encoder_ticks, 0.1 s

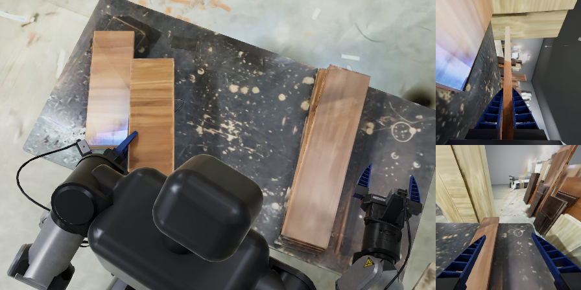R joints 11 -17 -25 -120 112 -46 48, 437 -326 248, 93 25 -27, 25 -97 -1, 102. L joints 47 12 5 -94 -16 -52 -27, 203 318 126, 100 -9 -3, 3 0 100, 17. Camera -61 -119 1588, 24 15 -96, 52 -85 0
2168,1850,1761,677,3326,1525,2592,102,2583,2187,2110,977,1865,1461,1741,17

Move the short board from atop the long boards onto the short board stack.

2168,1850,1761,677,3326,1525,2592,102,2622,2165,2163,1028,1914,1399,1745,0
